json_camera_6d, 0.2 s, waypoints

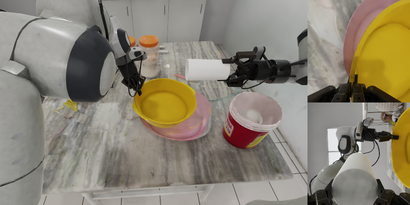R 248 -119 649, -100 0 2, 1 70 71, 73. L -73 -49 866, 31 75 58, 87 2 -49, 4. Camera 717, -1 -70 -72
{"right": {"position": [0.248, -0.119, 0.649], "rotation": [0.020, -0.713, 0.701, 0.013, 0.701, 0.713], "gripper": 0.073}, "left": {"position": [-0.073, -0.049, 0.866], "rotation": [0.379, -0.657, 0.651, 0.871, 0.015, -0.492], "gripper": 0.004}}

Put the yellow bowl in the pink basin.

{"right": {"position": [0.248, -0.120, 0.650], "rotation": [0.023, -0.717, 0.697, 0.014, 0.697, 0.717], "gripper": 0.033}, "left": {"position": [-0.038, -0.046, 0.883], "rotation": [0.363, -0.663, 0.655, 0.875, 0.003, -0.483], "gripper": 0.000}}
